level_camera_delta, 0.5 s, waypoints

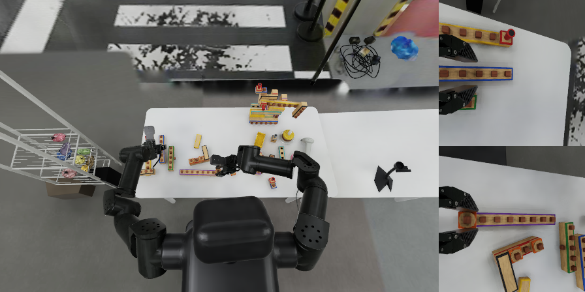R -18 1267 341, -46 89 2, 4 -1 100, 31. L -377 1270 497, -5 89 45, 99 0 12, 42. Camera 1337, -1 93 37, 100 1 0

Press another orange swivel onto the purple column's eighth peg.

R500500500500500500469 L500504503500500500501
